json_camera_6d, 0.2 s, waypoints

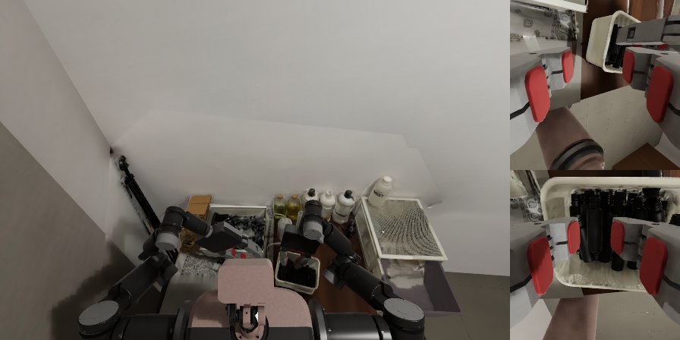R 164 429 1132, -9 73 68, 96 24 -13, 42. L -14 366 1039, 58 55 60, 81 -39 -44, 66. Camera 1223, -2 -69 -73
{"right": {"position": [0.164, 0.429, 1.132], "rotation": [0.253, -0.646, 0.721, 0.963, 0.236, -0.126], "gripper": 0.042}, "left": {"position": [-0.014, 0.366, 1.039], "rotation": [0.009, -0.741, 0.672, 0.813, -0.385, -0.436], "gripper": 0.066}}

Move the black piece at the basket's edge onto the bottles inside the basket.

{"right": {"position": [0.156, 0.431, 1.132], "rotation": [0.248, -0.656, 0.713, 0.963, 0.250, -0.105], "gripper": 0.041}, "left": {"position": [-0.014, 0.366, 1.039], "rotation": [0.009, -0.741, 0.672, 0.813, -0.385, -0.436], "gripper": 0.062}}
